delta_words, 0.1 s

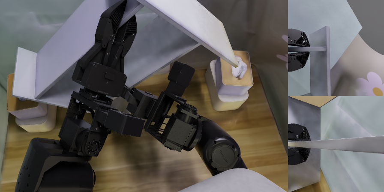R -74 622 327, -58 48 66, 69 72 9, 10. L -34 341 340, 35 -43 83, 68 73 9, 9. Camera 886, 0 91 42, 100 0 0

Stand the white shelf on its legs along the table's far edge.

R left 11 up 8 away 4 tipnear 1 cw 1 tipleft 9 close 10 L right 36 down 6 away 5 tipnear 1 cw 1 tipleft 8 close 9
